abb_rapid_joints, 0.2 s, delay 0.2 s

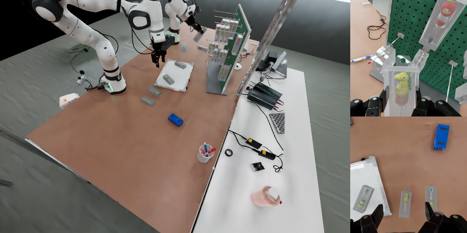R joints 54 -39 -33 -146 -25 116 37, 385 -423 326, 12 0 -99, 0 -100 0, 72. L joints -41 11 -22 -104 56 101 -133, 461 110 373, 66 41 -64, 68 -69 26, 46. Camera 851 -1152 876, -24 55 -80, 88 47 6
T_ROB_R: MoveAbsJ [54.0,-39.2,-33.3,-146.3,-24.9,116.1,36.8], vmax, fine, tool0;
T_ROB_R: g_MoveTo 72.2;
T_ROB_L: MoveAbsJ [-41.2,11.4,-22.0,-104.4,56.2,100.8,-133.0], vmax, fine, tool0;
T_ROB_L: g_MoveTo 45.6;

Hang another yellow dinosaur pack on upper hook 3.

T_ROB_R: MoveAbsJ [51.3,-43.7,-35.8,-147.7,-24.1,107.8,31.4], vmax, fine, tool0;
T_ROB_R: g_MoveTo 71.8;
T_ROB_L: MoveAbsJ [-45.1,18.1,-22.5,-94.7,64.0,96.5,-124.6], vmax, fine, tool0;
T_ROB_L: g_MoveTo 5.7;
